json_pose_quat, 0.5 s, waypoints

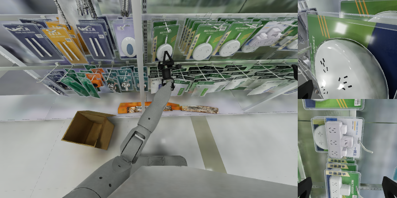R 524 -616 925, 100 5 -3, 3 0 100, 89. L 720 -37 807, 68 18 71, 69 18 -70, 89. Base. Camera 160 59 1164, 54 0 -84, 0 -100 0
{"right": {"position": [0.524, -0.616, 0.925], "rotation": [0.478, 0.495, 0.522, 0.504], "gripper": 0.089}, "left": {"position": [0.720, -0.037, 0.807], "rotation": [0.732, -0.303, 0.230, -0.566], "gripper": 0.089}, "base": [0.000, 0.000, 0.000]}

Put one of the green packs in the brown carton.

{"left": {"position": [0.679, -0.047, 0.804], "rotation": [0.730, -0.308, 0.234, -0.564]}}
